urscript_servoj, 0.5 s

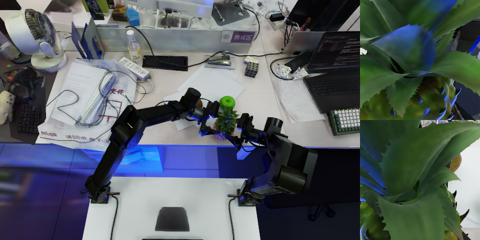R joints -22 84 31 -14 -71 -67, 281 -236 84, 44 84 -32, 88 -47 0, 77. L joints -45 134 96 2 56 32, 296 -200 83, -29 -90 -32, -96 30 2, 75. Camera -111 -12 911, 46 -1 -89, 1 -100 2
servoj([-0.3784, 1.4600, 0.5485, -0.2401, -1.2433, -1.1690]) # right
rq_move(31) # right
servoj([-0.7862, 2.3369, 1.6734, 0.0398, 0.9788, 0.5609]) # left
rq_move(36) # left

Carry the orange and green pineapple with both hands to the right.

servoj([-0.3766, 1.4613, 0.5436, -0.2274, -1.2549, -1.1557]) # right
rq_move(0) # right
servoj([-0.7802, 2.3434, 1.6724, 0.0396, 0.9845, 0.5591]) # left
rq_move(0) # left
